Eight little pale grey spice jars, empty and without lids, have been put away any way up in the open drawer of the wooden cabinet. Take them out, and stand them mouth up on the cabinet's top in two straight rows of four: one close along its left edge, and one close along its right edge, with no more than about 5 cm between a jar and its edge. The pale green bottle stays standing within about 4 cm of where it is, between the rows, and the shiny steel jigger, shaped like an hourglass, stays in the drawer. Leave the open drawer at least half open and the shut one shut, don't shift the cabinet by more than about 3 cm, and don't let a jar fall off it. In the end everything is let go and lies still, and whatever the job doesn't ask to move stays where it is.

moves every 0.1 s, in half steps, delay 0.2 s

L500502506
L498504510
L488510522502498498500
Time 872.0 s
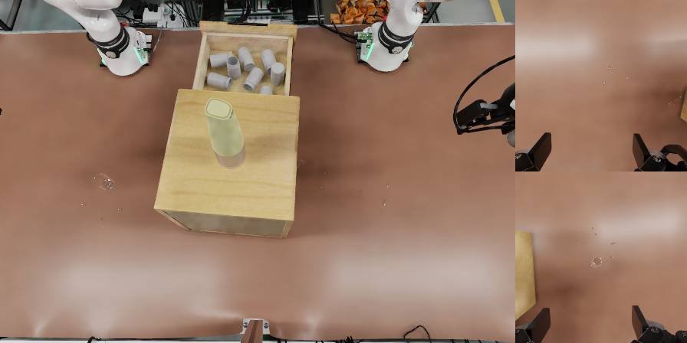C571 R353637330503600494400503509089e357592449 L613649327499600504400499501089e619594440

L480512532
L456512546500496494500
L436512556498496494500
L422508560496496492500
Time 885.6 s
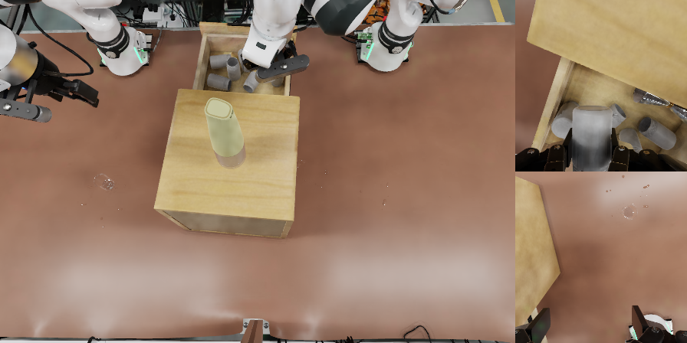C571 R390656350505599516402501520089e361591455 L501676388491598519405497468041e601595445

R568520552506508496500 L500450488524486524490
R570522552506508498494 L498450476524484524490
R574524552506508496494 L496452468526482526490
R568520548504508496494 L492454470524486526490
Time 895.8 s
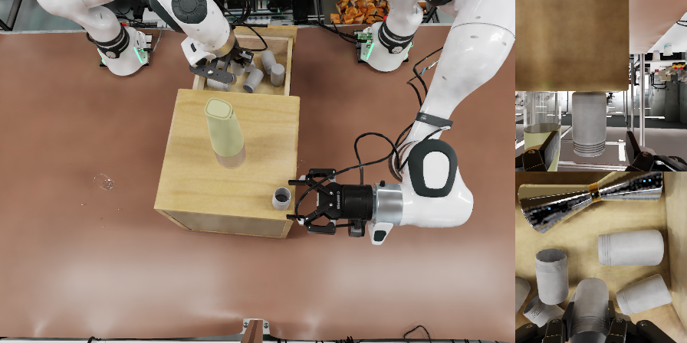C571 R479691406516593534406503535040e374594450 L511665294401516506494498400076e613625399

R476408446502522502490 L534478518490520480500
R470416438502526504490 L522484534490524478500
R466422434504528504490 L518490544492526476500
R464424432504528506490 L518496550492526476500
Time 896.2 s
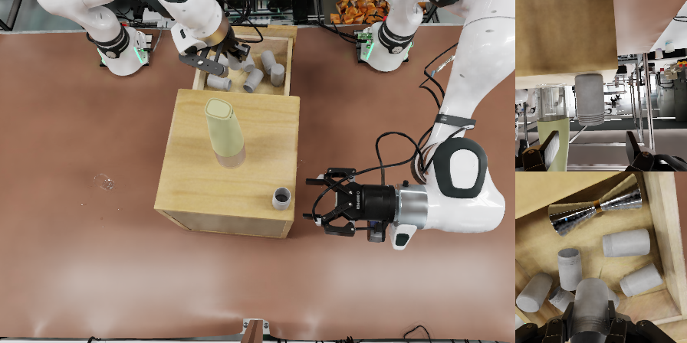C571 R478676399519593531410504544040e372593453 L520658293402519511487490401076e616625399

R460428428504530506490 L516500556490526474500
R458432424502530506490 L514502562488526472500
R458438420502532506490 L512502568486528472500
R454446416504532506490 L510502576484528472500
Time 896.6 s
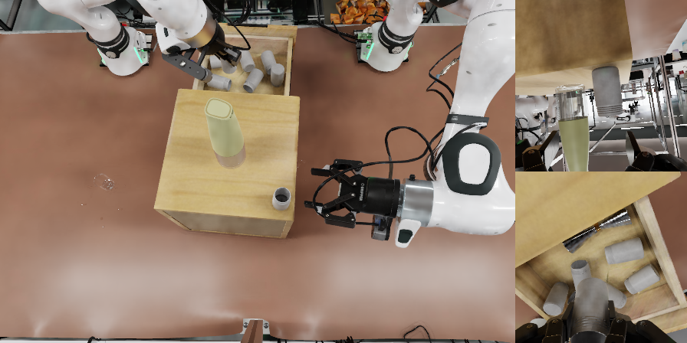C571 R475667389523593529418503557040e371593451 L521656300406527520475486404076e616624399

R453452412504532508490 L510504580482530472500
R453458408506532508490 L510508582480530472500
R464470432504524508490 L512510562486522478500
R464478428504524508490 L512514562486520478500
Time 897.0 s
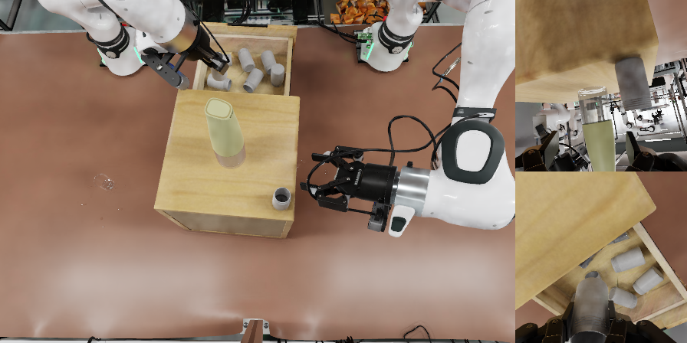C571 R470660377527593526428502570040e370593450 L521655309412536530461481410076e614622401

R462482422504526508490 L514518568484522478500
R457480408504530508490 L514522580482526476500
R460484424502522508490 L516518568486520478500
R458488418502524510490 L514516570486520478500
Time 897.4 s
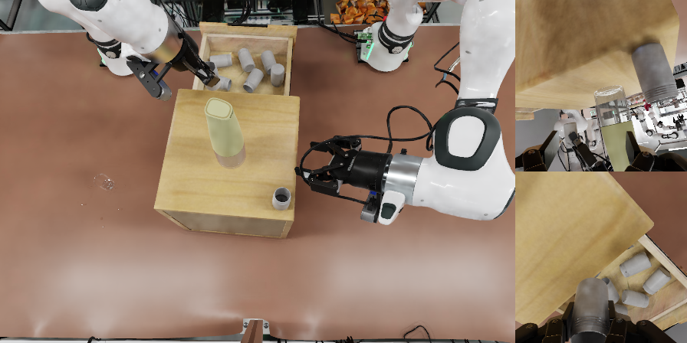C571 R466657368531592524438500579040e370594446 L520655316417544536451476416076e613619403

R458492414502526510490 L516520572484522478500
R455492404502530510490 L516522580482526478500
R460492420500524508490 L516520566486522480500
R460494414500524508490 L516520568484522480500
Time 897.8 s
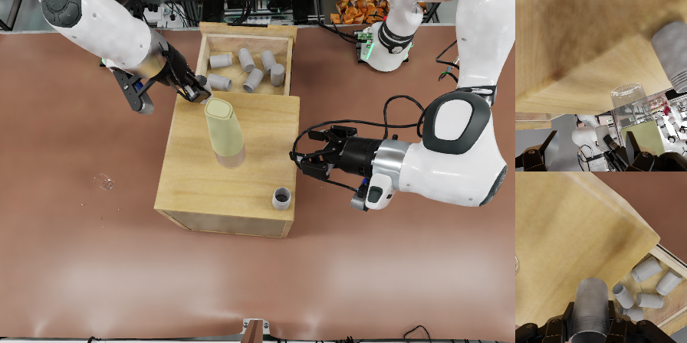C571 R462656357533592522449498586040e370595442 L518656325424551540442473423076e611616407

R461498408498526508490 L516522568484524480500
R459500398498530508490 L514524576482526478500
R464500414498524506490 L516520564484520480500
R465502410498524506490 L514520564484522482495
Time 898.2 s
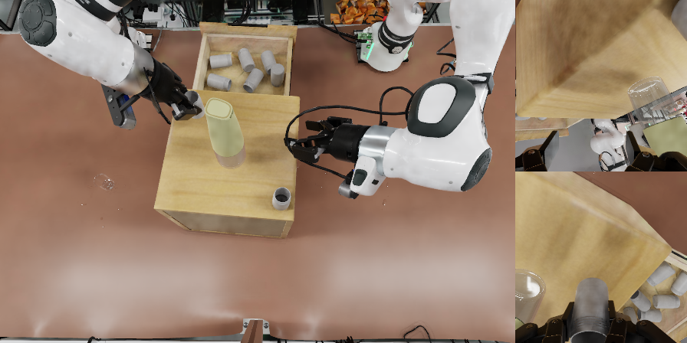C571 R458656348535592519459497591040e369596437 L517658332430556544434470431076e610613410

R463502406498526506490 L516524566482522482495
R461504396498530506490 L514526568482526480495
R465502412498524508490 L514524558484520482500
R465504408498524506490 L512524560484522482500
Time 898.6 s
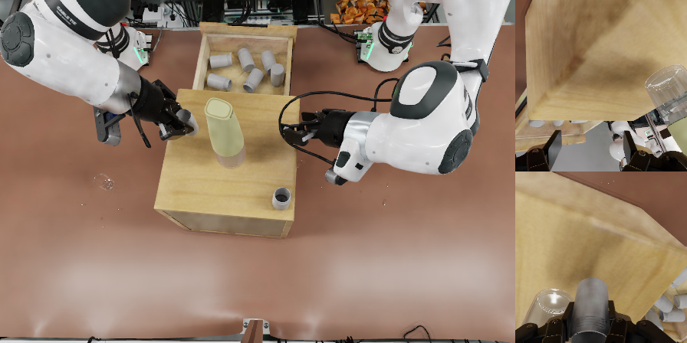C571 R454658335538591514473497596040e369598432 L515660341438563547424468443070e608610414

R465504404498526506490 L512526560482524482500
R463506394496528506490 L510530564478526480500
R466504416498520506490 L514524550482518482500
R466504414498522506490 L508528556478522482500
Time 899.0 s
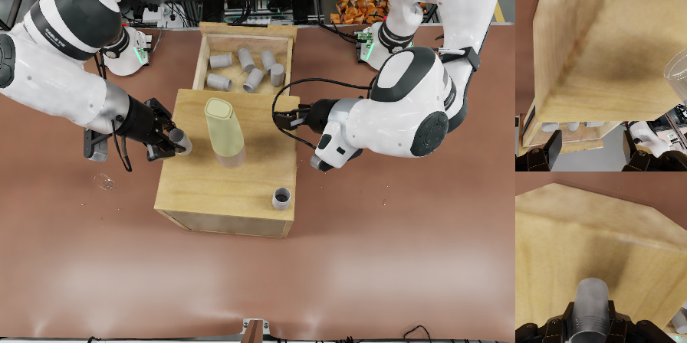C571 R451659323540591509485497599040e369601426 L513663349447569549417468455070e606607417

R465504410496524508490 L508534562474528480500
R466502422496522508490 L510530554478524482500
R468502428496520508490 L502534562476528480500
R470502432496518508490 L502538564472532480500
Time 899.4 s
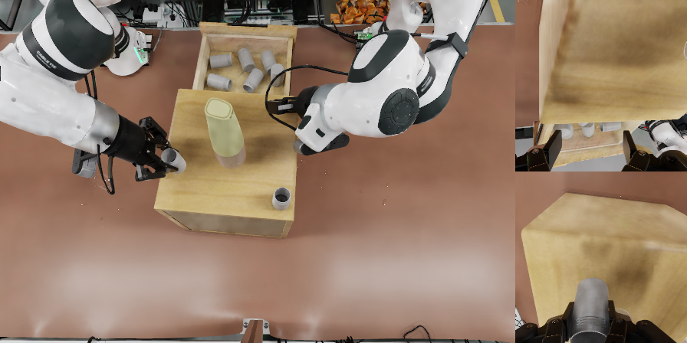C571 R448661312541591504496497600040e370604421 L511666358457575550410469469070e604605421

R474500446496514508490 L508532548476526482500
R478500454498512508490 L504534552474528482494
R478500460498512508490 L502538556472532480494
R480498468498510508490 L510532540476526484495
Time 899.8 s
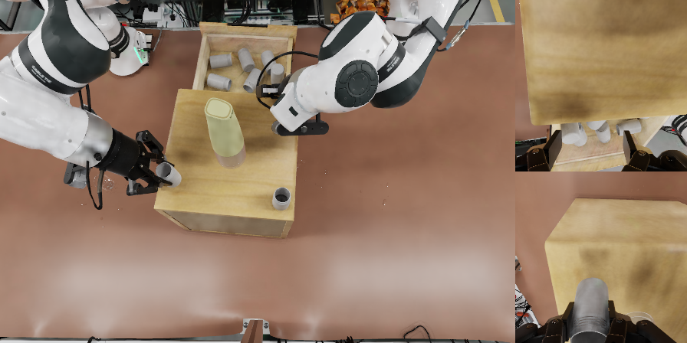C571 R445662305542591500504498600040e370606417 L507671367468582548405472485070e601603425

R480496474496508508490 L502534546474528482500
R482496478496506508490 L500540548470532482500
R482496480496504508490 L494546554466538480500
R482496484498504510490 L486548562464540480500
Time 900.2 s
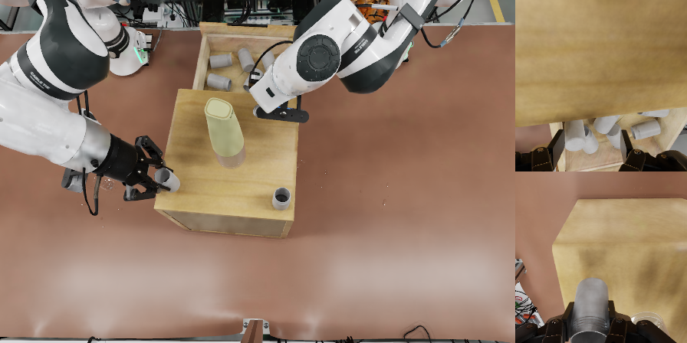C571 R445662302542591499507498600040e370607415 L503676375480587544403476503064e598602429

R482496484498504510490 L484542560464540480500
R482496484498504510490 L486536552466536482500
R484496486498502508490 L496522532472526486500
R484498486498502508490 L502516518476520488500
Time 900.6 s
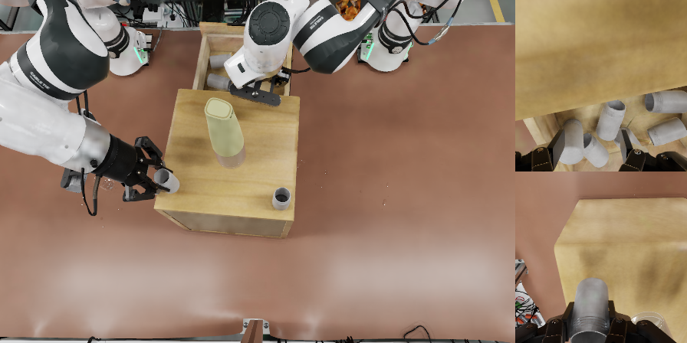C571 R445662302542591499508498600040e370607415 L497683386494594535405485526064e594602432

R484498486498502508490 L506512508478516490500
R484498486498502508490 L506510504480514492500
R484496486498502508490 L508506502482512492500
R484496486498502508490 L508504500482510492500
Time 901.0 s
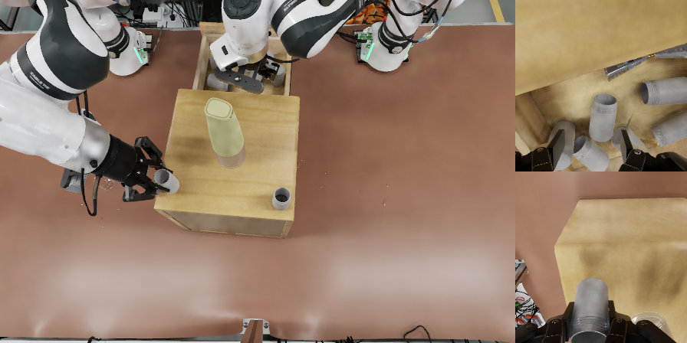C571 R445662302542591499508498600040e370607415 L493687392501596527408490537064e592602435

R486496488498502508490 L510504498484508492500
R488498492500502508490 L508502496484508494500
R488498494500502506490 L508504496484508494500
R490498494500502506490 L510502492486506494500
